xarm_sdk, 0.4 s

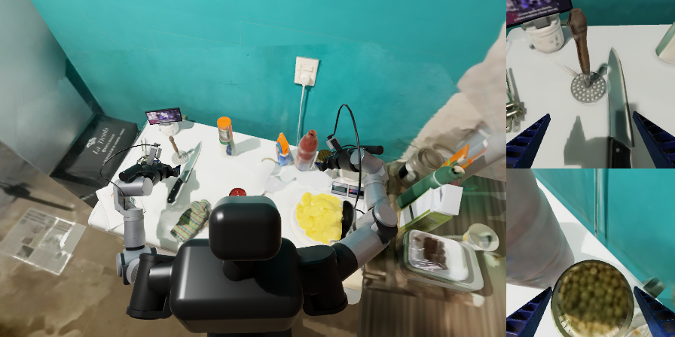R 568 -387 60, 59 38 -71, 54 -84 0, 100. L 533 327 101, 77 -21 -60, -27 -96 -1, 103. Camera -122 -38 1167, 50 -1 -87, -2 -100 0
right.set_servo_cartesian([567.9, -387.0, 60.1, -179.8, -45.0, 32.6])
right.set_gripper_position(820)
left.set_servo_cartesian([532.9, 327.1, 101.2, -179.2, -53.0, -16.2])
left.set_gripper_position(850)

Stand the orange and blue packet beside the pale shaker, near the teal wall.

right.set_servo_cartesian([551.1, -398.2, 79.0, -180.0, -44.9, 32.7])
right.set_gripper_position(825)
